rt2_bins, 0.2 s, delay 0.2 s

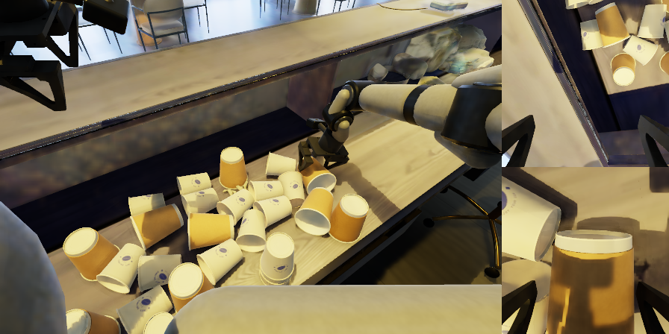R 566 -123 57, 5 25 -97, 24 -94 -23, 83. L 384 315 416, 19 10 -98, -96 -19 -21, 89. Base. Camera 62 60 574, 70 0 -71, 0 -100 0

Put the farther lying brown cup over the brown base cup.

0 127 129 122 128 129 128 23 128 128 128 128 128 128 2 128 128 128
